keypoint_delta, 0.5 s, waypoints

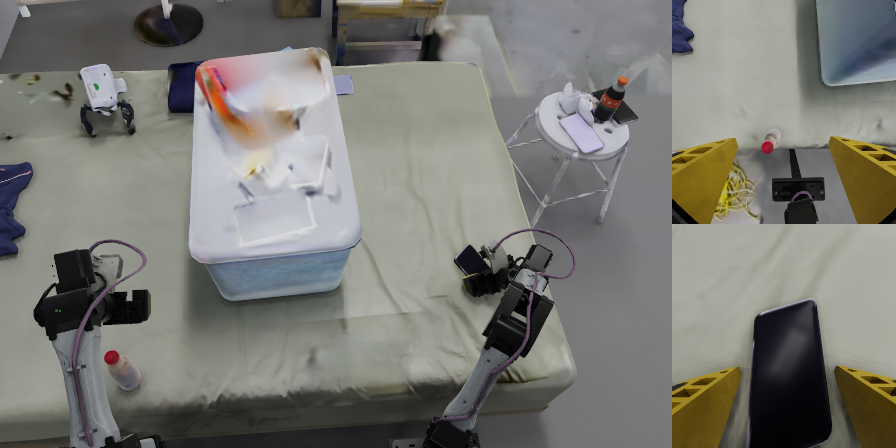R 455 1340 743, -39 71 59, 85 4 52, 93. L -402 1039 485, -3 88 46, 100 0 7, 94. Camera 1354, 3 83 55, 100 -4 0

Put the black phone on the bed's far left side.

R497512507538505523472499481 L500500500
